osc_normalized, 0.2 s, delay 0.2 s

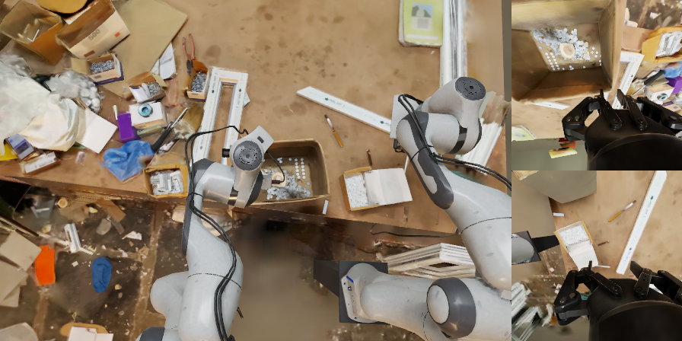R 518 -344 311, -1 0 -100, 99 -15 0, 87. L 441 194 290, 27 9 -96, -3 100 9, 36. Camera 174 135 1285, 20 1 -98, 4 -100 0

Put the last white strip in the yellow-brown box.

[0.000, 0.000, 0.000, 0.000, 0.000, 0.000, -1.00, -0.087, -0.164, -0.002, -0.010, -0.001, -0.013, 0.16]
